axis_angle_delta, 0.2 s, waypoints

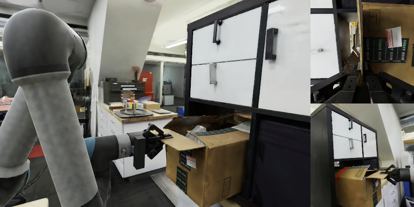R 554 23 271, 100 0 -2, -2 1 -100, 4. Camera 221 -454 483, 50 85 -14, 86 -50 2

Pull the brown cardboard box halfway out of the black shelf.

position: -0.6 -0.2 0.2; rotation: -0.34 -0.93 -0.10 1.2; gripper: 0.0
